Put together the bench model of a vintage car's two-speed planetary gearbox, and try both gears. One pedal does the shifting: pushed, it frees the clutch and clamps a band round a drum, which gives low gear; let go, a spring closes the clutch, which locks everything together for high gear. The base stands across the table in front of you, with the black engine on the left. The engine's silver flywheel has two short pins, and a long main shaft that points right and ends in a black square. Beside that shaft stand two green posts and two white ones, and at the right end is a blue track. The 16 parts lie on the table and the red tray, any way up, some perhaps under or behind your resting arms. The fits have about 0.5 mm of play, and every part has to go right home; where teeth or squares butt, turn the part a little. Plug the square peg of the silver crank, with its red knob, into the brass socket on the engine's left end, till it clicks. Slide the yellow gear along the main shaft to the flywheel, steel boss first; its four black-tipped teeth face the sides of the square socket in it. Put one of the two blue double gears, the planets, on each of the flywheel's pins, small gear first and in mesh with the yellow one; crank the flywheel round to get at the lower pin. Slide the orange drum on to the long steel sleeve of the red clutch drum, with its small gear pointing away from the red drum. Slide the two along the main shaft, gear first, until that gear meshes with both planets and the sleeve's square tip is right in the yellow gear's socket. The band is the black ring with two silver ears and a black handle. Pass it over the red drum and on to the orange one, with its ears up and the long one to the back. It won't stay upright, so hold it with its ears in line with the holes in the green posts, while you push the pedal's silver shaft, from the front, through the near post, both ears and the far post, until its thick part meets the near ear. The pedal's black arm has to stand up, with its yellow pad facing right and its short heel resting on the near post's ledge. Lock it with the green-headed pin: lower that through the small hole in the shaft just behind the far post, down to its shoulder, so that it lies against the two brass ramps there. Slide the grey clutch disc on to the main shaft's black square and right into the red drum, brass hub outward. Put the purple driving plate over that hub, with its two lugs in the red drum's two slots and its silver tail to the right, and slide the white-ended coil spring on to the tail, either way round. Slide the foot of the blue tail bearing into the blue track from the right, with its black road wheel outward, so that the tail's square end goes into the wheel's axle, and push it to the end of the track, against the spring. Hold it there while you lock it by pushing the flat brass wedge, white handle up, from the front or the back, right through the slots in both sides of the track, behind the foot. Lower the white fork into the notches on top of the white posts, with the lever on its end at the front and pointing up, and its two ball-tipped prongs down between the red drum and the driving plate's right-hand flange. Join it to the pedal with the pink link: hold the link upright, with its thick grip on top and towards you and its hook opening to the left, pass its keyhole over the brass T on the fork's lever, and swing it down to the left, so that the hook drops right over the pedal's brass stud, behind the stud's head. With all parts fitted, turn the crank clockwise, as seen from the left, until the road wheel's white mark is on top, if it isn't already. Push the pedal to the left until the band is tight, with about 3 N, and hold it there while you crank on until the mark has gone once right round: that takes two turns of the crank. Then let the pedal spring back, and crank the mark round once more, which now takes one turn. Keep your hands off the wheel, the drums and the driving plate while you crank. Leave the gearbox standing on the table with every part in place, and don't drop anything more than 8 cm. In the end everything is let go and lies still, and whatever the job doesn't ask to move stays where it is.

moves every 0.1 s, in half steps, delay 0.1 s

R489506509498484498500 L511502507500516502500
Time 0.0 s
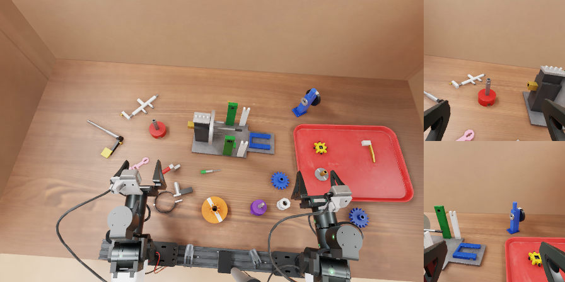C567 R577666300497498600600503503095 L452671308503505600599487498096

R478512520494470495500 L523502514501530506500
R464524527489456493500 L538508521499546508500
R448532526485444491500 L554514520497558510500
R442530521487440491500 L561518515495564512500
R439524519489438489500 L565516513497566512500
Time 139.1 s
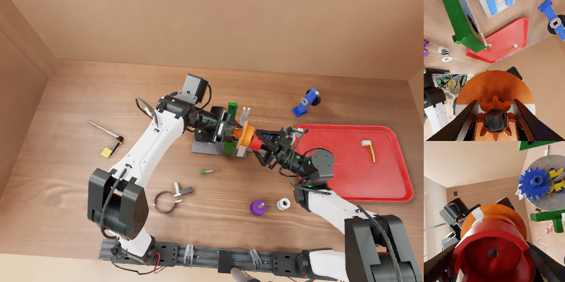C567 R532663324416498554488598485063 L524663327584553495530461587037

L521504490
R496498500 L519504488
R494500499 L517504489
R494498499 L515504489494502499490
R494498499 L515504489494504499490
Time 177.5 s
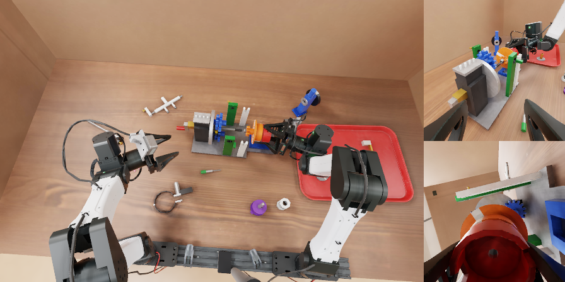C567 R546694343407506537497597477063 L475673321589514544544499410059

hold
hold
hold
hold
hold
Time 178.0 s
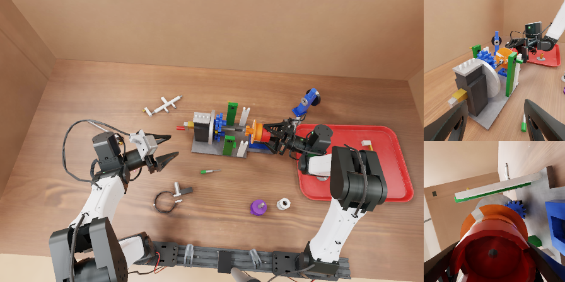C567 R546694343408507538497597476063 L475673321589514544544499410059

R498502498
R496502498
R496502498
R496502498
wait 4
R498502500
R496502500
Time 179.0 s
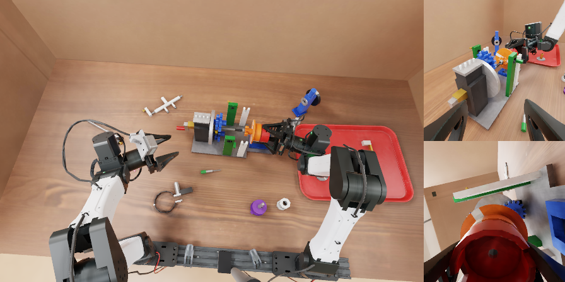C567 R545694343408507538497597476063 L475673321589514544544499410059

R494502501
R494504501
R492504501
R490504501
R488504501
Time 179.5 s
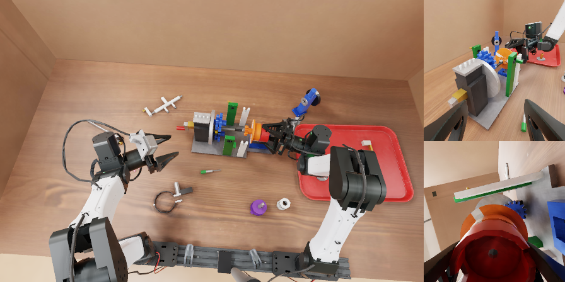C567 R545694343408507538497597476063 L475673321589514544544499410059

R486506501
R486504501
R486506499
R486506499
R486506499
R486506499
R486506499
R486506499
R486504499
R490506499
R494506499
R498506498
R502506498
R506506498
R510506497
R510506497
R510504497
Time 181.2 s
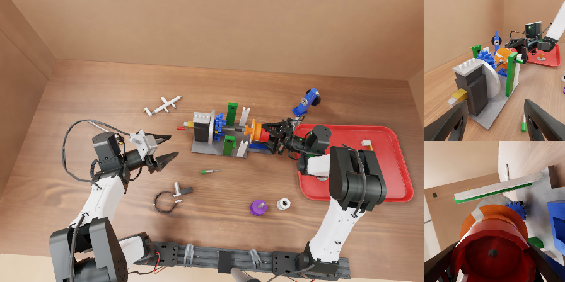C567 R545694344408507539497597476063 L475673321589514544544499410059

R508504497
R510502499
R510502499
R508502499
R506500498
R506500499
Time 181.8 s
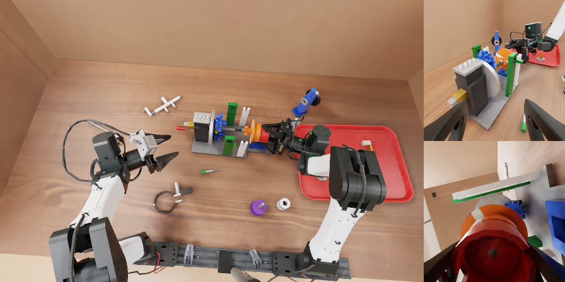C567 R545694343408507538497597475063 L475673321589514544544499410059

R506500501
R504500504
R502500504
R502500504
R502500504
R502500504
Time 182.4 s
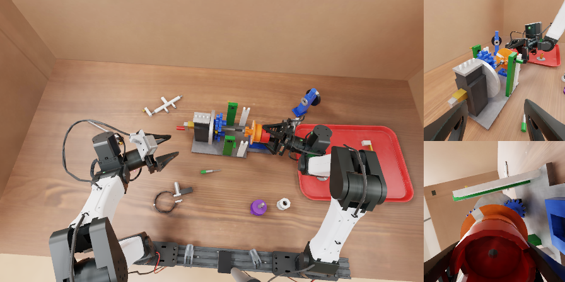C567 R545694343407507537498597476063 L475673321589514544544499410059

R498502502
R494504502
R492504503
R490504503
R488506503
R488506503
R486508505
R482510505
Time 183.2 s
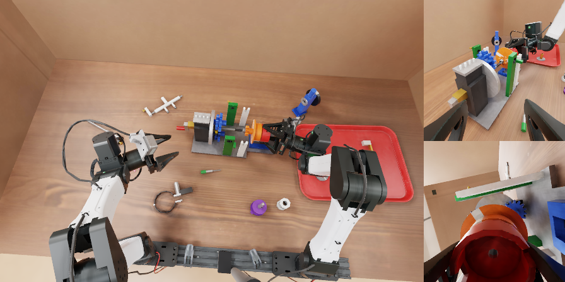C567 R545694343407506537498597478063 L475673321589514544544499410059

R486510505
R488510505
R488510505
R488510505
R488510505
R488510505
R488508503
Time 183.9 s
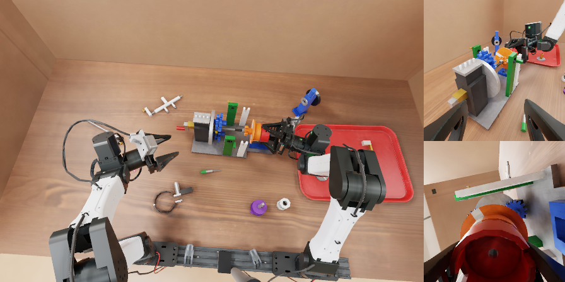C567 R545694343407506537498597478063 L475673321589514544544499410059

R488506501
R488504499
R488504499
R490504499
R492504499
R496502496
R500502496
R502500496
R506500496
R510500495
R510500495
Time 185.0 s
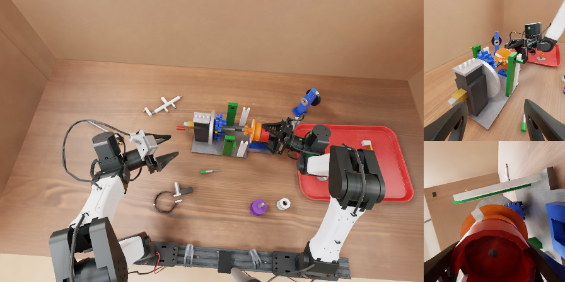C567 R545695344408507538497597476063 L475673321589514544544499410059

R510498495
R510498495
R510496495
R510496495
R510496495
R510496495
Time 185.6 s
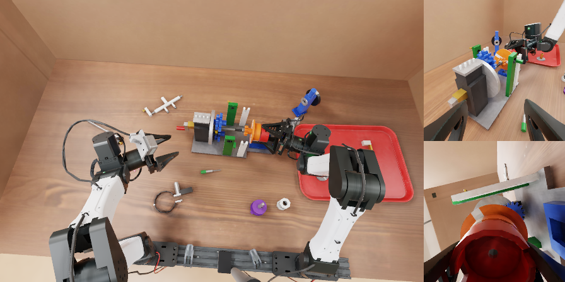C567 R545695344408507538497597475063 L475673321589514544544499410059

R506494496
R504494496
R506494498
R504496498
R504496500
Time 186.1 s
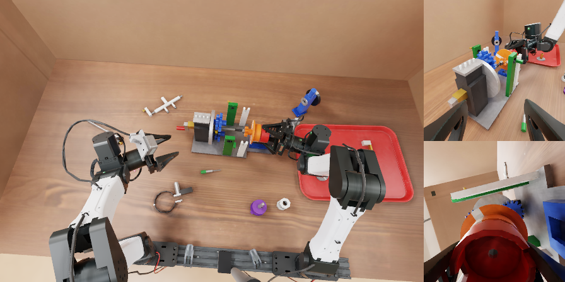C567 R545695343407507537498597476063 L475673321589514544544499410059

R500496500
R500496500
R498496500
R494496501
R492496499
R490496499
R488496501
R488496501
R486498501
R484498501
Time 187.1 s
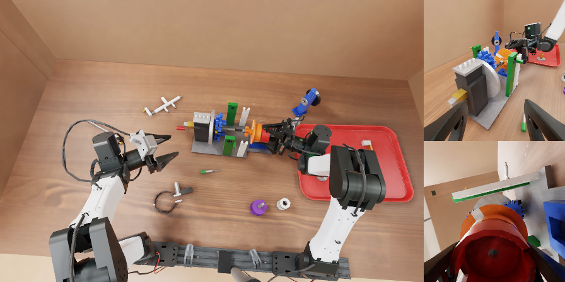C567 R545695343407507537498597477063 L475673321589514544544499410059

R484498501
R488500503
R488500501
R488500501
R488500501
R488500501
R490500499
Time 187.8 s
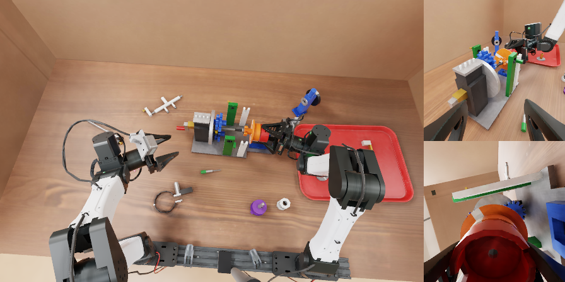C567 R544695344408507537498597477063 L475673321589514544544499410059

R496500498
R500500498
hold
hold
R494498501
